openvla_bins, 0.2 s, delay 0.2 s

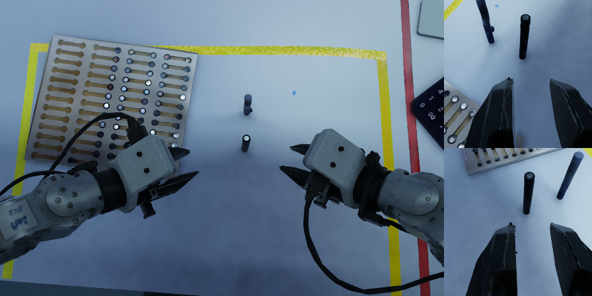R 93 16 594, -70 -25 67, 48 -86 17, 25. L -47 22 595, 76 -24 61, 43 88 -19, 25. Camera 689, -3 -19 -98

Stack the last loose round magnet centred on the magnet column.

131 129 127 129 127 129 81 128 128 128 128 128 128 80
